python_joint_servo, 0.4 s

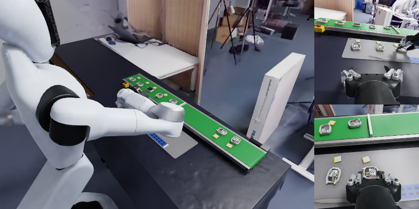R joints 9 76 -71 95 125 8 76, 516 40 19, 57 -6 -82, -10 -99 0, 48. L joints 105 -71 -36 -128 -30 25 -5, 369 237 34, 84 -15 -52, -6 -98 17, 90. Camera -115 -723 854, 53 62 -58, 76 -65 1
right.servo_j([0.160, 1.331, -1.234, 1.652, 2.182, 0.142, 1.322])
right.gripper.move(0.048)
left.servo_j([1.832, -1.233, -0.628, -2.236, -0.516, 0.440, -0.084])
left.gripper.move(0.090)

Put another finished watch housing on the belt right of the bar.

right.servo_j([0.242, 1.322, -1.226, 1.703, 2.250, 0.147, 1.353])
right.gripper.move(0.033)
